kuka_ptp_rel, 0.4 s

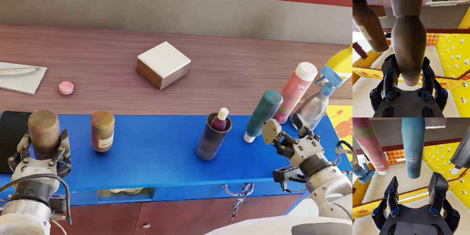R joints -101 -95 106 -123 97 32 -13, 450 -234 1021, 96 28 2, -28 96 0, 82. L joints 109 -101 -106 -123 -90 27 3, 423 271 1003, 99 -14 0, 14 99 1, 55. Camera -1 198 1588, 61 -25 -75, -15 -97 19

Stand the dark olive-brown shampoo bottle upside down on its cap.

R: GRIP(82.2)
L: PTP_REL {A1 0.04, A2 0.03, A3 0.06, A4 -0.05, A5 -0.09, A6 -0.11, A7 -0.02}
L: GRIP(35.6)
